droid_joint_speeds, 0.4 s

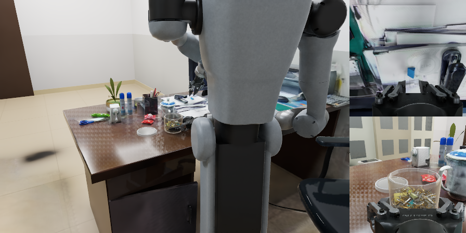R joints -62 79 -6 78 2 3 -37, 418 163 24, 34 91 -24, 94 -35 0, 90. L joints 163 90 -90 -50 24 0 58, 715 2 96, 54 17 -82, -31 95 0, 27. Camera -690 288 498, 93 -12 -36, -13 -99 0

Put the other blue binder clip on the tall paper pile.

[0.00, 0.00, 0.00, 0.00, 0.00, 0.00, 0.00, 0.51, -0.32, -0.24, -0.20, -0.57, -0.33, 0.15, 0.45, 0.73]
